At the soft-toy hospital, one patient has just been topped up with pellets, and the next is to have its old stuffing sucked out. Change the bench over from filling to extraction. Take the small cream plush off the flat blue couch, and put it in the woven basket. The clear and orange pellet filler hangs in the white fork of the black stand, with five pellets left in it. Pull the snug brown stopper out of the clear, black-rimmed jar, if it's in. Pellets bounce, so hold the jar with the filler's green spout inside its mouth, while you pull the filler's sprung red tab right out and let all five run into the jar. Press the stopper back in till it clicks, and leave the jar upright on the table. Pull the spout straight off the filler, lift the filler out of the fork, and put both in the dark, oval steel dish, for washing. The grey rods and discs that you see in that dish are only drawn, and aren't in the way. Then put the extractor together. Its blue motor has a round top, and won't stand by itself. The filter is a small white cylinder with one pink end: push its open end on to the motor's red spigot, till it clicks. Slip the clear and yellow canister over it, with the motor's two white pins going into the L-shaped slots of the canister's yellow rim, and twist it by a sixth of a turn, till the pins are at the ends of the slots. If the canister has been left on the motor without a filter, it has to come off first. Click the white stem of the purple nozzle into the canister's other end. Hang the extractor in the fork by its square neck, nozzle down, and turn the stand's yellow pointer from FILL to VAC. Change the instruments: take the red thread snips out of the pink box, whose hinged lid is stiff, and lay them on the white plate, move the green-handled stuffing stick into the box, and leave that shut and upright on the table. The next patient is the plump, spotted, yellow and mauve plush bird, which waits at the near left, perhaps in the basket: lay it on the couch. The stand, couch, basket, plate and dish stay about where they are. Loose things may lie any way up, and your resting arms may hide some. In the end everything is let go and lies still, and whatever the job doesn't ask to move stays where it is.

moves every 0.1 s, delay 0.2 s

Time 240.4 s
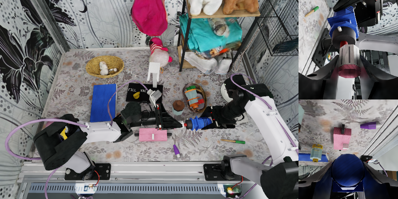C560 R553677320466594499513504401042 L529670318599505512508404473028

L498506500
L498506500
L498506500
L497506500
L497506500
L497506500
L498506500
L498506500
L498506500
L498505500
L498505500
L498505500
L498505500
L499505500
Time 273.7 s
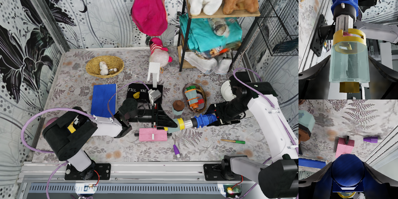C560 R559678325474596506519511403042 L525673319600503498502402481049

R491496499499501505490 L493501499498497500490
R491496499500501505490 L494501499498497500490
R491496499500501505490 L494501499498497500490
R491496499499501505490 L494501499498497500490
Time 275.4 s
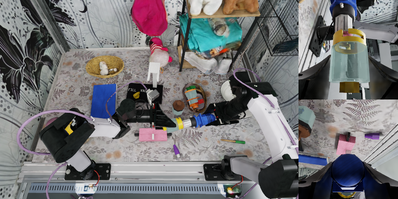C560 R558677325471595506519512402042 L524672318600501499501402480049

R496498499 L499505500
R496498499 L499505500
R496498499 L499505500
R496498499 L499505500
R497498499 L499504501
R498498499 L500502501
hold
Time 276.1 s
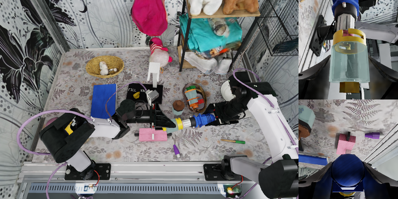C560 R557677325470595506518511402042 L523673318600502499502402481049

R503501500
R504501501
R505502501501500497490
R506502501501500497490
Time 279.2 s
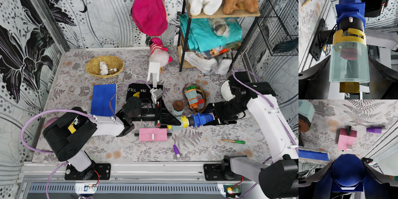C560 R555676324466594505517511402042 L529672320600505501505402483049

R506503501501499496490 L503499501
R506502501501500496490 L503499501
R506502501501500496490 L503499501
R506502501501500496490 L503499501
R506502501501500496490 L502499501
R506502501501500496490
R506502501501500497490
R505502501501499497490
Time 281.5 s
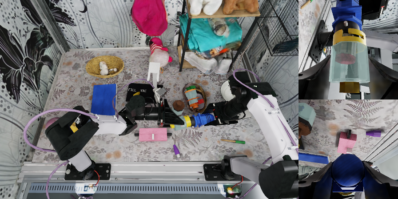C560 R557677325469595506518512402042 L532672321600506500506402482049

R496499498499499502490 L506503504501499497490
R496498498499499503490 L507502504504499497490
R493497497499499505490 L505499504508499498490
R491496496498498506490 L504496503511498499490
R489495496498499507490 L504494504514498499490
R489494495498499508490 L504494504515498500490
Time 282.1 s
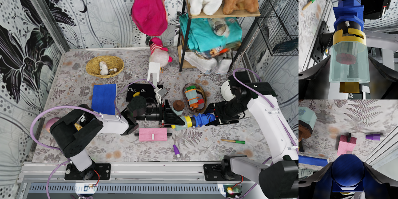C560 R558677325472596507518512403042 L533674321600505499505403478049

R487494495497499508490 L504493504515497501490
R486493495497499509490 L505493505511497501490
R485493494497499510490 L506493505508496500490
R484492494497499510490 L508493506505496499490
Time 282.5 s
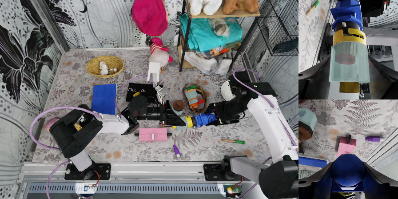C560 R559678325474596507519513403042 L534674321600506499505405468049

R483492494497499511490 L509492506504496499490
R483492494497499511490 L511492507503496499490
R482491494496499512490 L512491508503495498490
R481491494496500513490 L511490508503495497490
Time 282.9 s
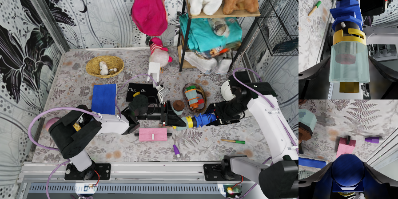C560 R559678325475596507520513403042 L534674321600507498506407465049

R480491494496500513490 L510490508503495497490
R480490494496500513490 L510490508503495497490
R480490494496500513490 L509490508503495497490
R479490494496500513490 L509490508503495497490
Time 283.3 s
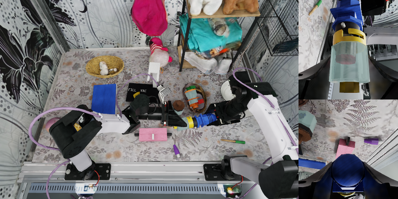C560 R560678325475597508521513403042 L535674321600508498507406465049

R479490493496500513490 L509489508503495497490
R479490494496500513490 L509489508503495497490
R479490493496500514490 L509489508503495496490
R479490493496500514490 L509489508503495496490
R479490494496500514490 L509489508503495496490
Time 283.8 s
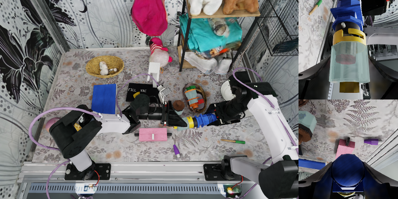C560 R560678325476597508521513403042 L535674321600508497507406466049

R479490494496500514490 L509489508503495496490
R479490493496500514490 L509489508503495496490
R479490493496500514490 L508489508503495496490
R478490493496500514490 L508489508503495496490
R478490493496500514490 L508489508503495496490
R478490493496500514490 L508489508503495496490
R479490494496500514490 L508489508503495496490
R500500500500500500490 L500500500500500500490
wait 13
L500502499500498497490
L500503498500497494490
L500505498500496491490
R498499500 L498505497500494489490
R496498499 L497503497499494491490
R495498499500500503490 L496501498499495494490
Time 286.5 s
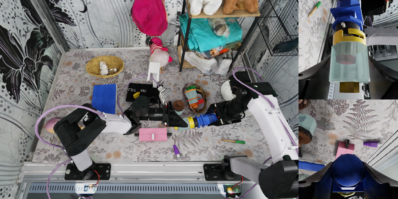C560 R561679325478597508521513403042 L536676321600504498503407465049

R495498499499500503490 L496501498498497497490
R495498500499500503490 L497501498498497499490
R495498499499500503490 L498500499498497499490
R495498500500500503490 L500500499498497499490
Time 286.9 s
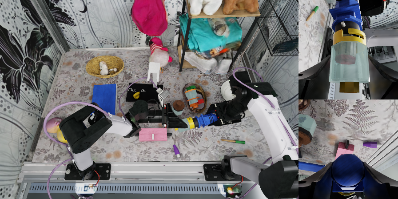C560 R561679325478597508522513403042 L536676320600499500500407464049

R495498499499500504490 L501500499498498499490
R495498499499500504490 L502500500498498499490
R494498500499501504490 L502500500498498499490
R494498500499501504490 L502499500499498499490
R494498500499501504490 L502499500499497499490
R494498500499501504490
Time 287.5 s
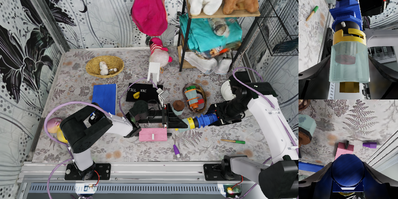C560 R561679325479597508522513403042 L536676320600499500500407464049

R494497500499501504490
R494497500499501504490
R494497499499501504490
R494497499499501504490
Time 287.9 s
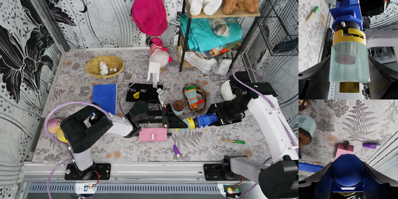C560 R561679325479597508522513403042 L536676320600499501500407464049

R493497499499501505490
R493497499499501505490
R493497499499501505490
R493497499499501505490
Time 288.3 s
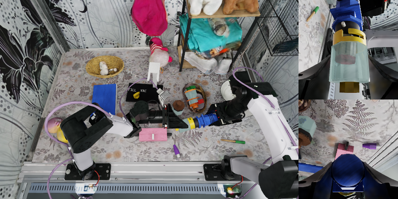C560 R562679325480598508522513403042 L537677320600500501500407464049

R492497499499501505490
R492497499499501505490 L499503499499498496490
R493497499499501505490 L499508499500498494490
R492497499499501505490 L499509498500498494490
R491497499499501506490 L498508498499498496490
R490496499499501507490 L497507497498498499490
R489496499499501507490 L497507496498498500490
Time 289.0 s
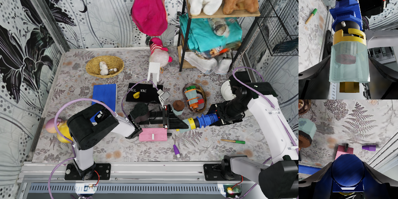C560 R563679325482598508522512403042 L537678320600494501495407463049

R489496499499501507490 L497508498498498501490
R489496499499501507490 L496508500498498501490
R489496499499501507490 L496507501498498501490
R489496499499501507490 L496506502497498501490
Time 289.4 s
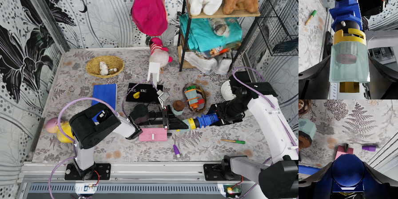C560 R563679325482598508522512403042 L537678320600493502494407463049

R489496499499501507490 L497505501497498502490
R489496499499501507490 L497504499497498502490
R489496499499501507490 L498503499497498502490
R489496499499501507490 L499501499497498502490
R489496499499501507490 L499500499497498502490
R489496499499501507490 L499500499497498502490
R489496499499501507490 L499500499497498502490
R489496499499501507490 L499500499497498502490
R489496499499501507490 L499500499497498502490
R489496499499501507490 L499500499497498502490
R489496499499501507490 L499500499498498502490
R489496499499501507490 L499500499498498502490
R489496499499501507490 L499500499498498502490
R489496499499501507490 L499500499498498502490
R489496499499501507490 L499499499498498502490
R489496499499501507490 L499500499498498502490
R489496499499501507490 L499499500498498502490
R489496499499501507490 L499499500498498501490
R489496499499501507490 L499499499498499501490
R491496499499500506490 L500501499
R492497499499500505490 L501502499
R494497499500500504490 L502503499499500501490
R495498500500500503490 L503505499
R495498500500500503490 L503505499
R494497500500500504490 L502506498
R496498501 L501505498
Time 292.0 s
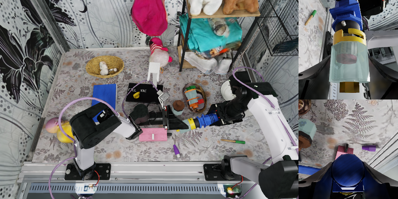C560 R562679325481598508522512403042 L538678320600493502494407463049

R497498501 L500507498499501502490
R497498501 L500507498499501503490
R497498502 L500508497498502503490
R497498501 L500509498498501503490
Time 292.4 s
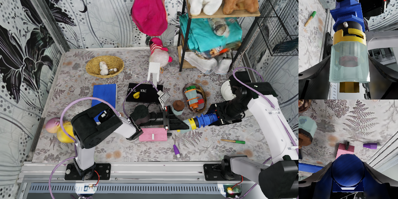C560 R562679326480598508521513403042 L538678320600492502494408462049

R497498500 L500509499498501504490
R497498499 L500510499498501504490
R497498499 L500510500498500504490
R497498498 L500508500498500503490
R497499498500499502490 L500507500
R497499498 L500505500499500502490
R497499498 L500503501
R497500497499498502490 L501502501500500501490
R497500497 L501500501
R497500497
R497500497
R498500497
R498500497
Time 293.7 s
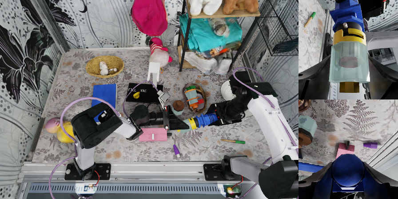C560 R561679326479597508521513403042 L538678320600492503493408462049

R500501497 L499504500
R500501498 L499505499
R500501498 L499505499
R501501498 L499505499
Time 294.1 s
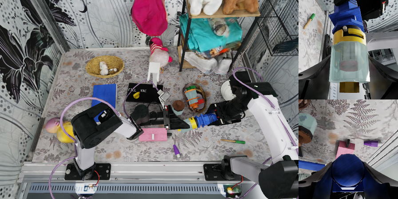C560 R561678325477597508521513403042 L539677321600491503493408461049

R501501498 L499505500
R500501498 L499505500
R500501497 L499505500
R501501498 L499504500
R501501498 L499505500
R500501497 L499505499
R500501497 L499505500
R499501497 L501502501
R497500496498498501490 L503499502500500503490
R497500496 L502499502500500503490
R495499495498498502490 L503497503501499504490
R493499494498497503490 L504495504501499503490
R493499494498497503490 L504495504501499503490
R492498493498497504490 L505493505502498502490
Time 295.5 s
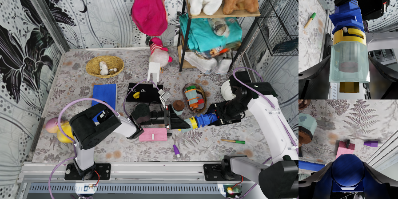C560 R561678325478597508521513403042 L539677321600493502495408462049

R490498492497497505490 L505491506502498502490
R490498492497497506490 L505491506502498501490
R490498492497497505490 L504491505
R490498492497497505490 L504491505502498499490
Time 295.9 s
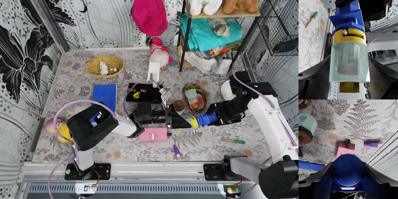C560 R561678326478597508521513403042 L540677321600497502498408461049

R490498492497497506490 L504491505502498499490
R490498492497497506490 L503491505502498499490
R489498492497497506490 L503491505502498498490
R489498492497498506490 L503491506503497498490
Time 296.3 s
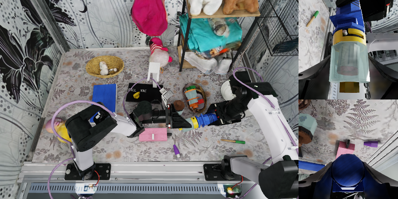C560 R561678326478597508521513403042 L540677321600498502499408462049

R489498492497498506490 L503491506503497498490
R489498492497498506490 L503491506503497498490
R489498492497498506490 L503491506503497498490
R489498492497498506490 L503491506503497498490
R489498492497498506490 L503491506503497498490
R489498492497498506490 L503491506503497498490
R489498492497498506490 L503491506503497498490
R489498492497498506490 L503491506503497498490
R489498492497498506490 L503491506503497498490
R489498492497498506490 L503491506503497497490
R489498492497498506490 L503491506503497497490
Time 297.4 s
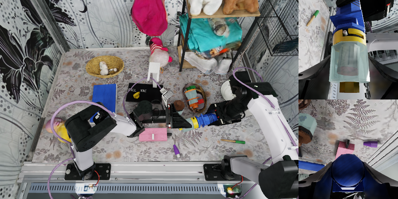C560 R561678325478597508522513403042 L540677321600499501499408462049

R492499494502498505490 L502493505498498497490
R495499496507498504490 L502494505494499497490
R495500496507498504490 L502494504494499497490
R494500497510497505490 L502495505492499497490
R494502498510497506490 L502497506491498497490
R494504499512497506490 L502499508488498497490
R493501501516495507490 L502497509485497496490
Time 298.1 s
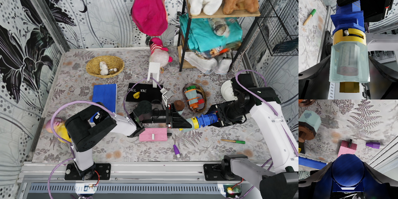C560 R561678325477596516522521405042 L540676320600498500498407464049

R492498506520494507490 L501494510483497496490
R491496509522492508490 L500492512480496495490
R491496511523492507490 L500491514477495496490
R491495514524491506490 L501491515475495496490
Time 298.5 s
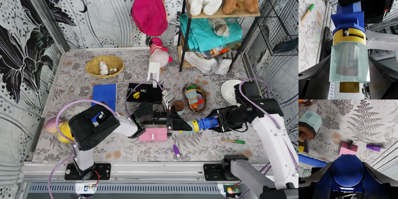C560 R561679322475593526518531407043 L541678318600497496496406465049

R491494515526490506490 L500491516474495496490
R492493515526490505490 L500490516474494495490
R492493516526491505490 L500490517475494495490
R493494513523493505490 L500491516480494495490
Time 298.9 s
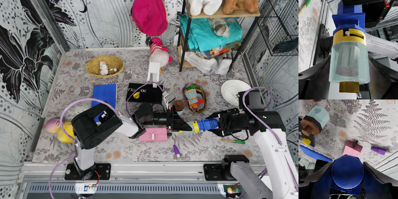C560 R560679323471586541519548414045 L541678318600496496495402480049

R493497512521494505490 L501494515482495495490
R494497510520494505490 L501495514483495496490
R493497510520494505490 L501495514484495496490
R493496509520494505490 L501494514484495496490
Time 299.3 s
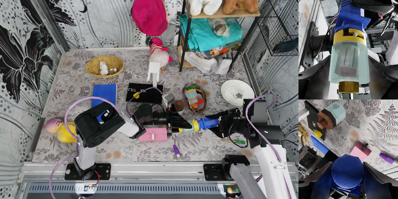C560 R560678324468577556520563425045 L541677318600494497494400492049

R493497508515494504490 L501495514488495496490
R494497507510494504490 L501494514491495496490
R494497507506494503490 L501494513493494497490
R494497506505495502490 L501494513495494497490
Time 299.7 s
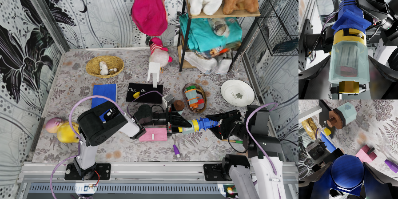C560 R560678325465567566519574435045 L541678319600492497492400503049

R497499507501497500490 L500497512498495498490
R500500508497499498490 L499498512501495499490
R500500509497499498490 L499498511501495499490
R501499508498499498490 L500497509501496499490
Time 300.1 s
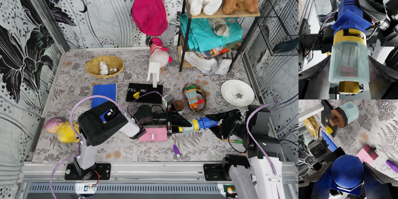C560 R560677325464566566519574436045 L541677319600492497492400504049

R501498506 L500496509501496499490
R502497505502500497490 L500496509501496498490
R502496505502500497490 L500496508501496498490
R502496505502500497490 L500496508501496498490
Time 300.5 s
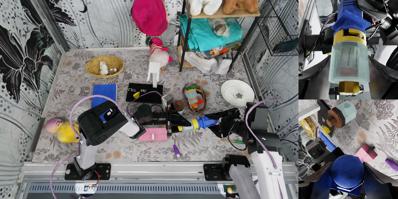C560 R560678326463569563519572433045 L540678320600493498493400504049

R502496505502500497490 L500496508501496498490
R502497505502500497490 L500496508501496498490
R502496505502500497490 L500495508501496498490
R502497505502500498490 L500496508501496498490
R502498504 L500496507501497499490
R502498504 L500497507501497499490
R502498504 L500497506501497499490
